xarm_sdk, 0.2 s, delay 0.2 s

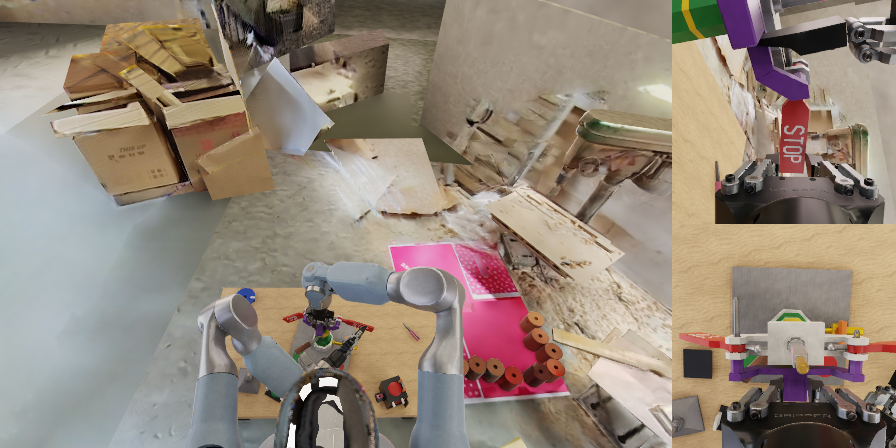R 462 23 563, -5 0 -100, -21 -98 1, 26. L 460 -127 562, 74 -65 -13, 0 -20 98, 28. Camera -59 1 1676, 68 -3 -74, -1 -100 2
right.set_servo_cartesian([462.2, 23.4, 562.6, 179.4, 2.9, -12.3])
right.set_gripper_position(212)
left.set_servo_cartesian([460.4, -126.8, 561.7, 97.5, -8.6, 47.6])
left.set_gripper_position(233)

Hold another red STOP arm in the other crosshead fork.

right.set_servo_cartesian([462.1, 23.4, 562.6, 179.6, 2.8, -12.3])
right.set_gripper_position(63)
left.set_servo_cartesian([461.5, -123.5, 552.1, 100.6, -13.3, 47.2])
left.set_gripper_position(209)
